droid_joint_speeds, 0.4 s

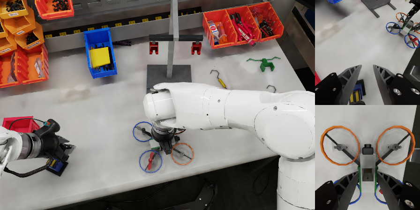R joints 45 -88 -51 -92 -92 -38 -44, 392 6 40, 0 0 -100, -100 -2 0, 39. L joints -77 -34 92 -96 -81 26 -53, 425 312 106, 23 -43 -87, -76 -64 12, 28. Camera 85 87 916, 46 -10 -88, -22 -98 0

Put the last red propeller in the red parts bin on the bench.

[0.00, 0.00, 0.00, 0.00, 0.00, 0.00, 0.00, 1.00, -0.06, 0.12, -0.01, -0.30, 0.10, -0.26, 0.02, 0.64]
